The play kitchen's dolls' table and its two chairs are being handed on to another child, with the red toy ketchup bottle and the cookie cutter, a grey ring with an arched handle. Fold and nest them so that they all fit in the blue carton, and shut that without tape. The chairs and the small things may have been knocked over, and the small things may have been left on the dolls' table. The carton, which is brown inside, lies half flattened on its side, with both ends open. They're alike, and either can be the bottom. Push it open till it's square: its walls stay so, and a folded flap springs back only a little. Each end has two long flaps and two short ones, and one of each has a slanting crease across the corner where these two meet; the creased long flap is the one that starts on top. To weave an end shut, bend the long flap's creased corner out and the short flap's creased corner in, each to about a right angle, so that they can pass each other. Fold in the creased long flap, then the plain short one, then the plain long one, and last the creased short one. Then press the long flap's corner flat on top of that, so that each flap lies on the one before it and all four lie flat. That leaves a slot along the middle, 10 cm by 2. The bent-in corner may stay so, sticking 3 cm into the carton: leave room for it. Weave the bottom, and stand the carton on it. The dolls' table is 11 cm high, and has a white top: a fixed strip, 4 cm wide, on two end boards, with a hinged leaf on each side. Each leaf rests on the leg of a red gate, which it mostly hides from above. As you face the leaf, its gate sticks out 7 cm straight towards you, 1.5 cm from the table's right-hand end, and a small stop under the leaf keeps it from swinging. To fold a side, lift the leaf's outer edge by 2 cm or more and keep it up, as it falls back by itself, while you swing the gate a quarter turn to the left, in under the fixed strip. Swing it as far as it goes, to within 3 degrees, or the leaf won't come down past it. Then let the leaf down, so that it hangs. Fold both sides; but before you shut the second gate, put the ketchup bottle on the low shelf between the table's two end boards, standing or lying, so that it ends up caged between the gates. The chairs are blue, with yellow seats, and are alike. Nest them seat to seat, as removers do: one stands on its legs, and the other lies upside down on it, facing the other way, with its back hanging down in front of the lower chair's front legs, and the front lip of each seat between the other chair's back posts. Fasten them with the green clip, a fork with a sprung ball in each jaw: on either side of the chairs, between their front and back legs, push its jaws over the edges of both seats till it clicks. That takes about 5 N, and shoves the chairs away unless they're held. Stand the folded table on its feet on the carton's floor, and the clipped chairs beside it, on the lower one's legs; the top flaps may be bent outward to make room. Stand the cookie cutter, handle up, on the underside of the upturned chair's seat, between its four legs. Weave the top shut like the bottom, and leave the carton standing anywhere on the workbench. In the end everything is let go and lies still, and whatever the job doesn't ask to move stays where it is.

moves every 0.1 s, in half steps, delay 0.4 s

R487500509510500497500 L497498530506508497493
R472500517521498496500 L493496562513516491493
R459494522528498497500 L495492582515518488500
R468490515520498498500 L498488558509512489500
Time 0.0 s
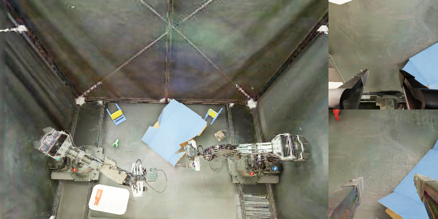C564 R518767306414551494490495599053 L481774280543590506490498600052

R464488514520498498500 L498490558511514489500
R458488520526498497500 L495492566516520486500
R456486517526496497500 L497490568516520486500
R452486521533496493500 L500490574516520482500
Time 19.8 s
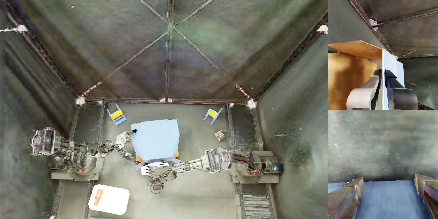C564 R489809307495594534401500486053 L464772349574529561534406503003

L491502509
L493500507
L493502507
L495500508
L496500504
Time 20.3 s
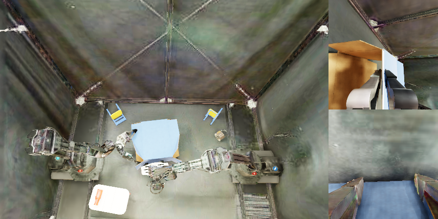C564 R489809307495594534401500486053 L464772349573529562534406504003

hold
hold
hold
hold
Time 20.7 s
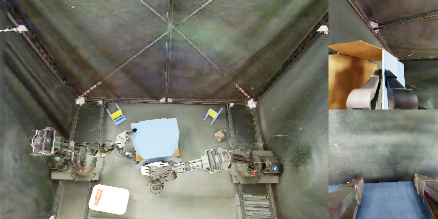C564 R489809307495594534401500486053 L463772350572529563534406504003

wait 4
R504480478500500500474 L500500500500500500540
R506458458500500500474 L502500498500500500540
R506446446500498502485 L504496498502500498531
R497424451 L490484483502502496511
R492406465 L475478467
R490398479499502506500 L464476458
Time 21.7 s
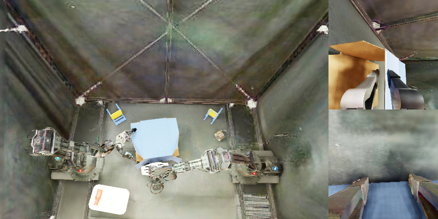C564 R490809307496594534401501486035 L462773350571531563535406506023

R489394487 L465480466496500496500
R491394489 L469482475491496493500
R491390491497498506500 L470484481489494493500
R493418491497498506500 L483490486492498495500
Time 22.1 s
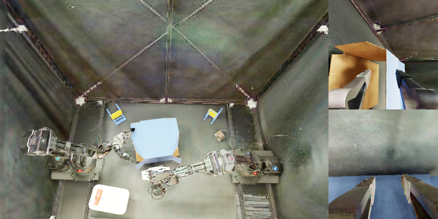C564 R491800300497594534401502486027 L459772348571530564534406506043

R493418493497500506500 L492492495489496491500
R493410493499500506500 L495494506485494488500
R494396495499502508500 L495492512479490486500
R496420498499502508500 L497494510485492490500
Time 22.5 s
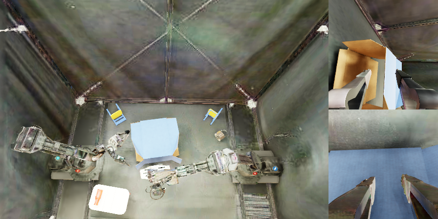C564 R491785300498594535401502487027 L453769343571531564531406511043

R502440500493514511500 L499490510482492484500
R510454505488526515500 L501484510474490477500
R513462509486536521500 L497482514471486473500
R520472518486538519500 L499478514469486473500
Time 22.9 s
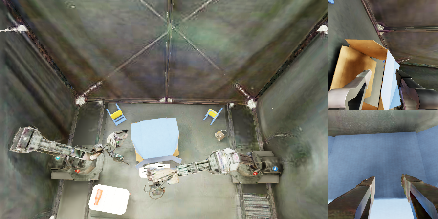C564 R491774300498594534401502488027 L451769344570532564525405521043

R520484518486538519500 L501474512469488471500
R520486518486538517500 L501472514469488469500
R521484514486538517500 L501470512469488469500
R523486514486540517500 L501468510469488469500
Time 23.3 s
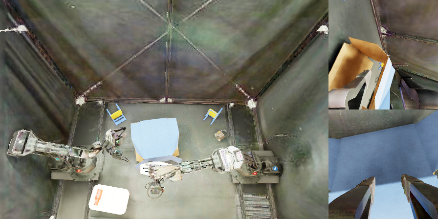C564 R493769300495596529400494503027 L449768346569534564511408537043

R523488512486540517500 L501468508471490469500
R523488514486540517500 L501468508471490467500
R523488512486540515500 L501466508471490467500
R525490513484540514500 L503464506471492467500
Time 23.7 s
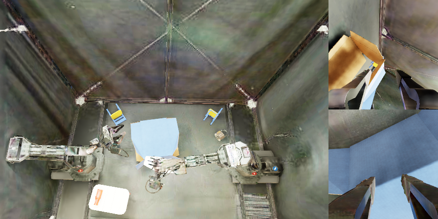C564 R497768303493597523405487528027 L447766349569534563492417555043

R525490511484540514500 L504464504471492467500
R525492513485540512500 L504466504469492467500
R525492511485540512500 L506466501469494469500
R525492511487540513500 L506468501469494469500
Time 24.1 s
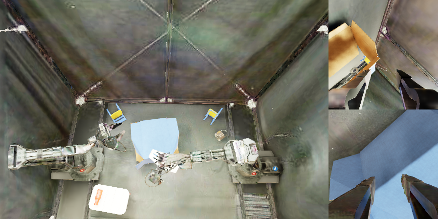C564 R501768305490598517416482551027 L445763350571533562473432568043

R525490511487540513500 L506472499469494469500
R523494508485540512500 L508472499469496471500
R523494508485540512500 L510476497469498473500
R523494508485540512500 L510478497467498472500
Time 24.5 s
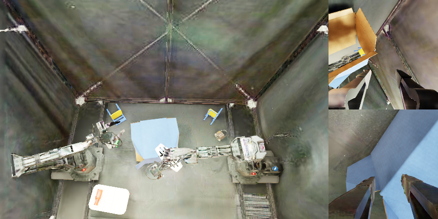C564 R506768307487598511432483571027 L444760350574532560457453577043

R525494509485540512500 L515482496465498474500
R525496509485540512500 L515486494464498476500
R523496508483540510500 L515492494464500480500
R523498507483540510500 L517496494466502482500
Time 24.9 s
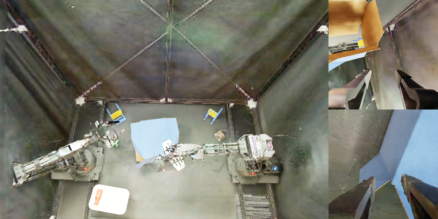C564 R511767308483598507453486587027 L444758350577531556448478583043

R525498507483540508500 L517500496464500482500
R525500507483540508500 L517502496462500482500
R523500507483540508500 L517500494462500482500
R523500507483540510500 L517500496461500484500
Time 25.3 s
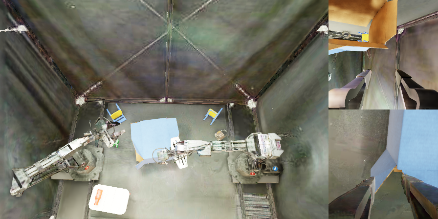C564 R516767310478597502476492597027 L446759348580532550445507583043

R526500505483540508500 L517502494461500484500
R523498507483540508500 L517504496461500484500
R522526504485536506500 L517504496461500486500
R517550506487530507500 L516504498461500486500
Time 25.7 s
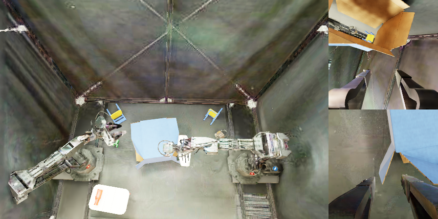C564 R521767311473596498500502600027 L447761346583535543446533578043

R508542503492518503500 L517502496461500486500
R502522502496510502500 L514500497461500484500
R498508504 L514500499463500484500
R496504504 L512496501463498484500
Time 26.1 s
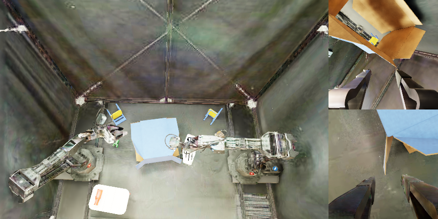C564 R526769311468595496522512597027 L449764345586538534449556565043

R496504502 L514496499461498484500
R496502502 L512496501461498484500
R498502502 L512494503463498484500
R498502502 L510492505464496482500
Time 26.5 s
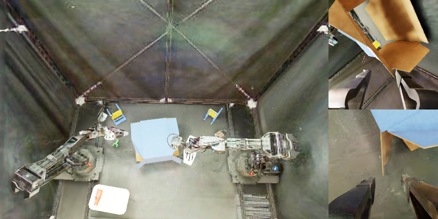C564 R527772311466594495527514595027 L450767343588539526453575547043

L510490505464496482500
R498504500 L510490505464496482500
L517492508468496483500
L527494509472496483500
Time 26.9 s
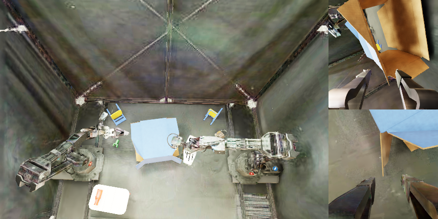C564 R527772312466594495528515595027 L451769342591537518459588524043

L541498510483498488500
L547500509497502494500
L547498509504504496500
L533496508506502497500
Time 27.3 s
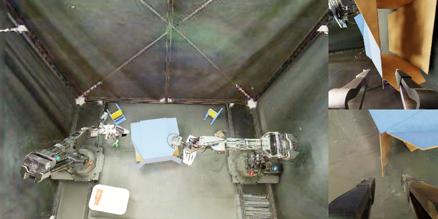C564 R526773312466594495528515595027 L452769342594533514467594500043

L529494509506502497500
L527494509506502497500
L527494507506504497500
L526494503506504497500
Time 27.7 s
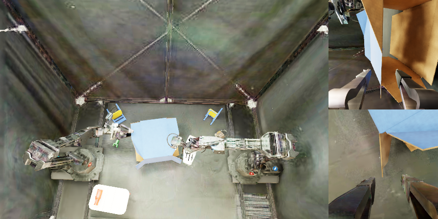C564 R526773312466594495528515595027 L459771343594531512470595493043

L526492505506504497500
L526492505506504497500
L526492505506504497500
L520490504506504497500
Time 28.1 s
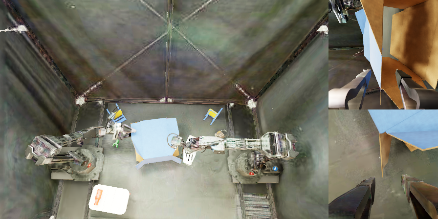C564 R526773312466594495528515595027 L462772344594531513470595492043

L514488503508502497500
L512486503508502497500
L510486501509504495500
L508486501507504495500
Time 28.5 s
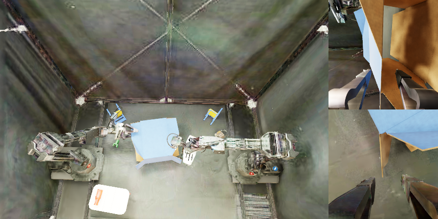C564 R526773312466594495528515595027 L464773345594531512469595492043

L508488501506504497500
L508490501504502498500
L504494500
L504496500
